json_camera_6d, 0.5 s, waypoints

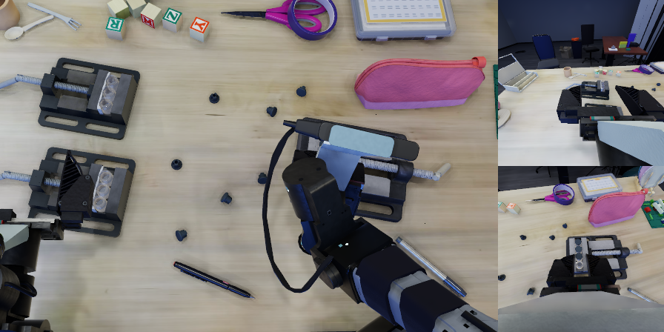R 126 -18 846, 14 -55 82, 98 21 -3, 32. L -295 -14 703, -1 -93 38, 99 4 12, 97. Camera 859, 7 -33 -94
{"right": {"position": [0.126, -0.018, 0.846], "rotation": [0.150, -0.807, -0.571, 0.978, 0.205, -0.033], "gripper": 0.032}, "left": {"position": [-0.295, -0.014, 0.703], "rotation": [0.120, -0.376, -0.919, 0.993, 0.036, 0.115], "gripper": 0.097}}

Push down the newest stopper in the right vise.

{"right": {"position": [0.123, -0.022, 0.839], "rotation": [0.153, -0.812, -0.563, 0.981, 0.193, -0.012], "gripper": 0.032}, "left": {"position": [-0.295, -0.015, 0.703], "rotation": [0.120, -0.375, -0.919, 0.993, 0.035, 0.116], "gripper": 0.097}}
